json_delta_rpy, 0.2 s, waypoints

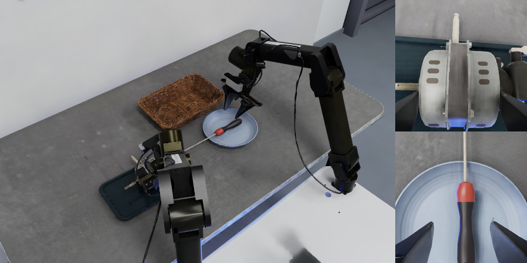R 401 -186 102, 1 49 -87, 100 3 2, 51. L 370 160 78, 65 2 -76, 4 -100 1, 71. Camera -310 533 996, 56 -45 -70, -63 -78 0

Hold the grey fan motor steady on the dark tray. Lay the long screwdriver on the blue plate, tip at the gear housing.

{"right": {"position": {"x": -3.0, "y": 1.8, "z": -2.7}, "rotation": {"roll": 0.6, "pitch": 1.2, "yaw": 0.0}, "grip": 0.59}, "left": {"position": {"x": -0.1, "y": 0.0, "z": 0.0}, "rotation": {"roll": -0.1, "pitch": 0.0, "yaw": 0.1}, "grip": 0.63}}
